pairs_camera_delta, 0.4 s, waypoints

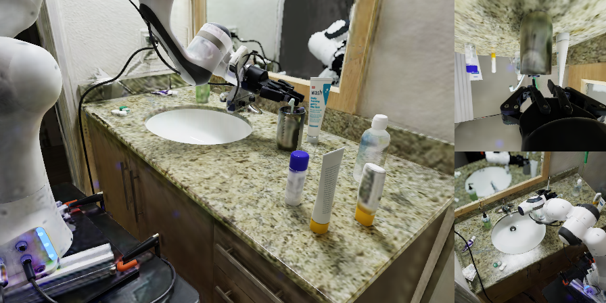R 196 -146 863, 82 46 -35, 53 -36 77, 37. Camera 377, 2 -90 -43

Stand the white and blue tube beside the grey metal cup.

position x=-31 y=-30 z=+10 rotation rx=+1.7 ry=-3.1 rz=+2.9 grip=+1
